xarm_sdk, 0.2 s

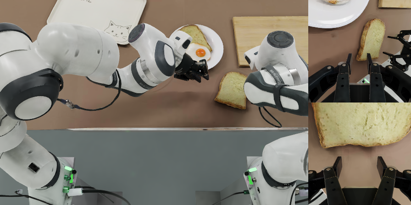R 271 -359 27, -3 -10 -99, 95 -32 0, 63. L 315 -155 80, -4 -67 -74, -4 -74 67, 31. Camera -211 16 1063, 40 1 -92, 0 -100 -1
right.set_servo_cartesian([271.3, -358.9, 26.9, 179.8, 5.8, 71.0])
right.set_gripper_position(609)
left.set_servo_cartesian([314.6, -154.9, 80.2, 137.9, 0.3, -3.1])
left.set_gripper_position(296)

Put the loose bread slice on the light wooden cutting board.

right.set_servo_cartesian([272.1, -363.0, 21.9, 180.0, 6.0, 71.8])
right.set_gripper_position(614)
left.set_gripper_position(292)
